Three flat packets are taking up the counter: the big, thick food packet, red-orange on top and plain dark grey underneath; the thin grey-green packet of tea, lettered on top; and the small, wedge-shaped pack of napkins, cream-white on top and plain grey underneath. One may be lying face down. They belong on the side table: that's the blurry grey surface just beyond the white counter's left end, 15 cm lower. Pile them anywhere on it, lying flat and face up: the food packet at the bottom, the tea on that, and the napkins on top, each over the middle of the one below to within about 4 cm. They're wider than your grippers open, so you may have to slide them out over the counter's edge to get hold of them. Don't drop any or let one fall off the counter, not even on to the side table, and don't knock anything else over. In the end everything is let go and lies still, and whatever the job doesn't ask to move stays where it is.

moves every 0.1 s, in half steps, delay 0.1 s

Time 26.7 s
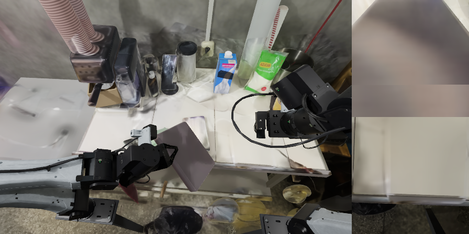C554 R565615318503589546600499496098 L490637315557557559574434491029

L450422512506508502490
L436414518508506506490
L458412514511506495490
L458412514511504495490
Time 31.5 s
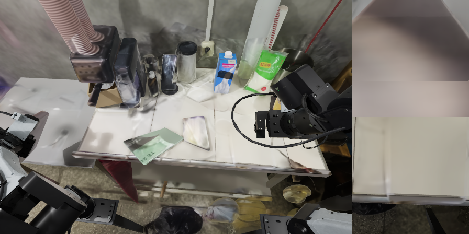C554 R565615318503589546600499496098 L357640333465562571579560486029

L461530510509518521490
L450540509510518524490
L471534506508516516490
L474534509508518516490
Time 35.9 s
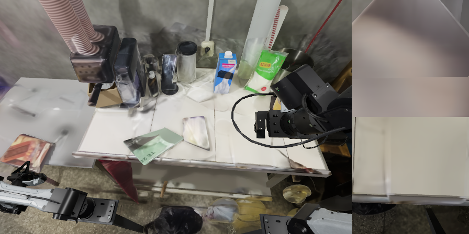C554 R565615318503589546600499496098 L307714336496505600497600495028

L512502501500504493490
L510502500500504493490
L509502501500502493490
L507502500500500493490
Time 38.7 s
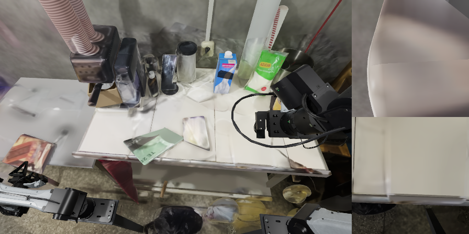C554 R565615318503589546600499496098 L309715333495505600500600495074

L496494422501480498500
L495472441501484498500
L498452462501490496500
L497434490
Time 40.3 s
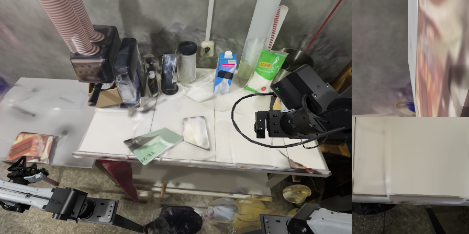C554 R565615318503589546600499496098 L312706337485508599500600492074

L505494513500498493500
L496486478499492494500
L491480447499488494500
L490478444501490496500
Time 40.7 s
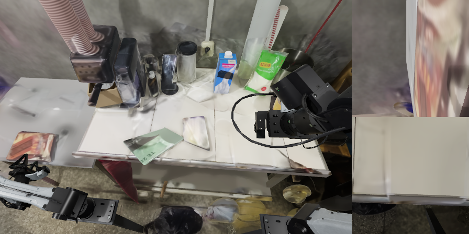C554 R565615318503589546600499496098 L312706339484508598501600492074

L494436447491484491500
L509398462483482483500
L521360478479480485500
L519352479477478491500
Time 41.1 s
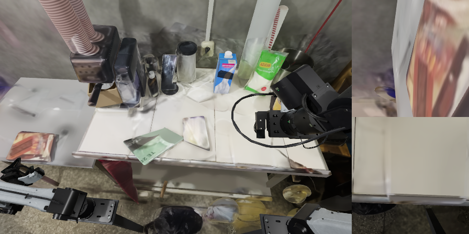C554 R565615318503589546600499496098 L313696331477518596517598486074

L543380484478478479500
L560402488479480471500
L569414495481482465500
L575420501482484463500
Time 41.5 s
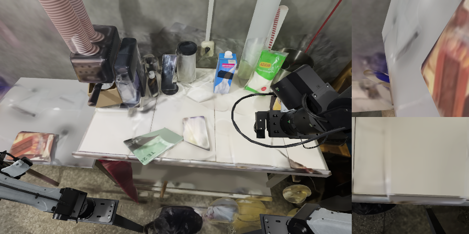C554 R565615318503589546600499496098 L320674328471533590533591477074

L581424503484482460500
L585428504486482458500
L593434504485480455500
L598436503485478455500
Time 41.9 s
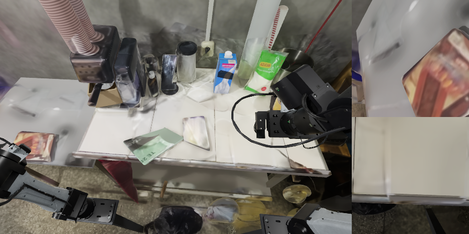C554 R565615318503589546600499496098 L335659329475548584554579471074

L588446503488480462500
L573452505490480469500
L565460504491480471500
L539468503493484478500
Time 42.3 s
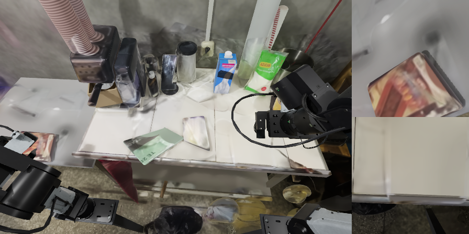C554 R565615318503589546600499496098 L352650330480560577571563469074

L539466503494484481500
L551468504493486478500
L569460507493486478500
L544464507496486485500
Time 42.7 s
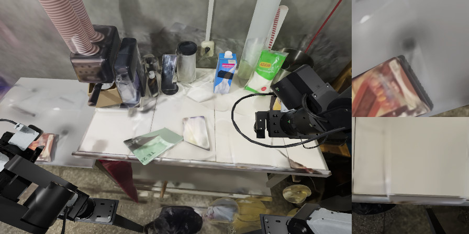C554 R565615318503589546600499496098 L362646330484567573579553469074

L544468507496484485500
L555474505492484480500
L570468505492484477500
L544468504496484485500
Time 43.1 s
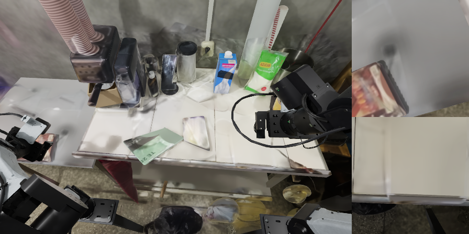C554 R565615318503589546600499496098 L373641331487571569584545469074

L544472504496482485500
L557476503491484481500
L571472503491484479500
L544474504496482485500
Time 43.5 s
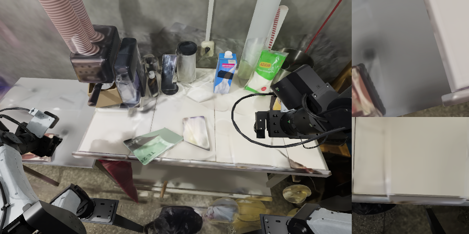C554 R565615318503589546600499496098 L384637331491575565588537469074

L545478502495478487500
L558482501492480484500
L569478502491478481500
L565478504491474481500
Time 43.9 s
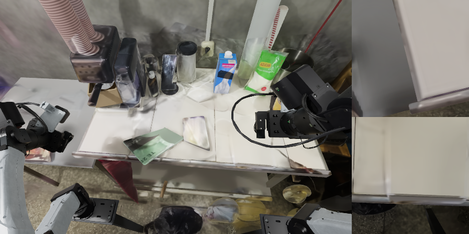C554 R565615318503589546600499496098 L396634332495579562590530469074

L565480504490472483500
L557484503492470484500
L557486506493468485500
L560494508490468486500
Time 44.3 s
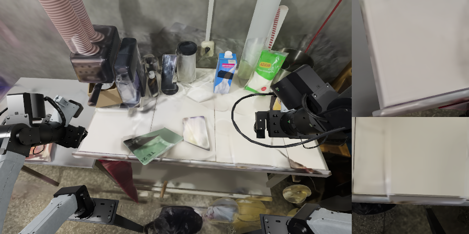C554 R565615318503589546600499496098 L410630332499581558593522470074

L562496509489470488500
L562498512491468489500
L567500513495470489500
L570502512495470489500
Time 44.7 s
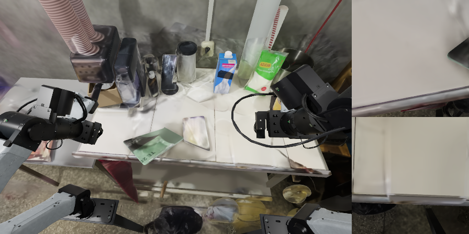C554 R565615318503589546600499496098 L424630332502585553595515473074

L544500511497472490500
L545504512499474492500
L557512513497478493500
L574514513499482492500
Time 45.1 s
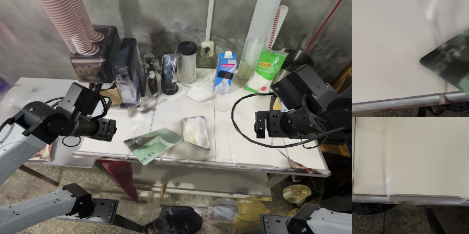C554 R565615318503589546600499496098 L434632333501587549597510479074

L553510515500482493500
L553510515500482493500
L563512518502484494500
L575518519500486493500
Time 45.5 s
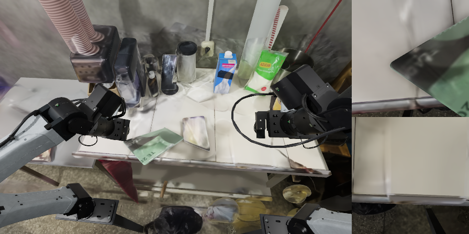C554 R565615318503589546600499496098 L445635334502588547598507482074

L556516515501486496500
L547510513502486494500
L544506514503486495500
L542508513502488497500
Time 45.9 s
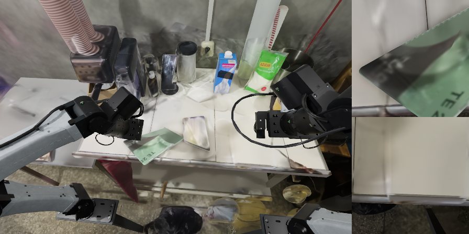C554 R565615318503589546600499496098 L454638335503589545599505485074

L535508513502490497500
L530506514502492497500
L525504513502492497500
L524504512501494498500
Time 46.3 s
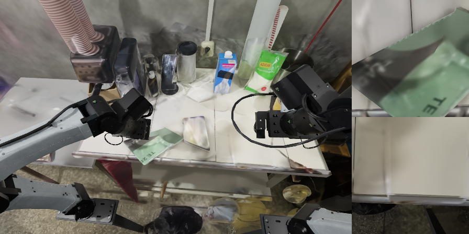C554 R565615318503589546600499496098 L460639336503589545599503488074

L523504509503494500500
L523504509
L523504509503494500500
L516504512503494500500
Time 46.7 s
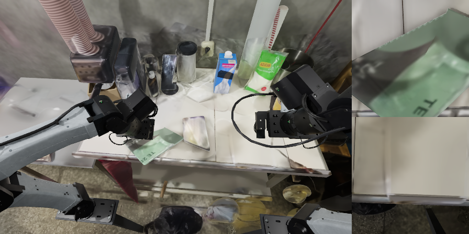C554 R565615318503589546600499496098 L463640336504589545599502488074

L512502511
L508500510
L508500510
L506500509
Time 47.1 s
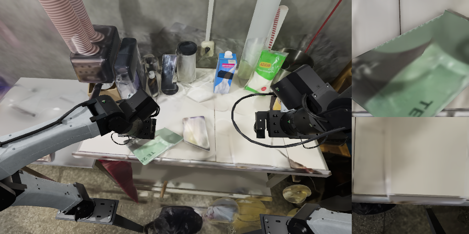C554 R565615318503589546600499496098 L464640336504589545599501489074

L506502509
L505502506
L504500505
hold
